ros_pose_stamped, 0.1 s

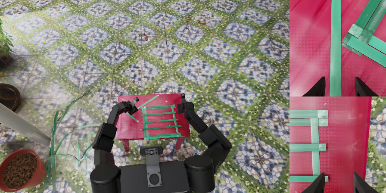R 490 -284 99, 35 0 -94, -1 -100 0, 33. L 572 66 30, 29 -51 -81, -86 -51 1, 34. Camera -86 28 1245, 53 -3 -85, -9 -100 -2
right_pose: {position: {x: 0.4905, y: -0.2842, z: 0.0989}, orientation: {x: 0.984, y: -0.003, z: 0.176, w: 0.001}}
right_gripper: {position: 0.0327}
left_pose: {position: {x: 0.5718, y: 0.0658, z: 0.0296}, orientation: {x: 0.829, y: -0.468, z: 0.264, w: 0.156}}
left_gripper: {position: 0.0336}

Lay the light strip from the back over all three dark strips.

right_pose: {position: {x: 0.4907, y: -0.2842, z: 0.0989}, orientation: {x: 0.984, y: -0.003, z: 0.176, w: 0.000}}
right_gripper: {position: 0.0339}
left_pose: {position: {x: 0.5770, y: 0.0681, z: 0.0333}, orientation: {x: 0.828, y: -0.470, z: 0.268, w: 0.152}}
left_gripper: {position: 0.0347}
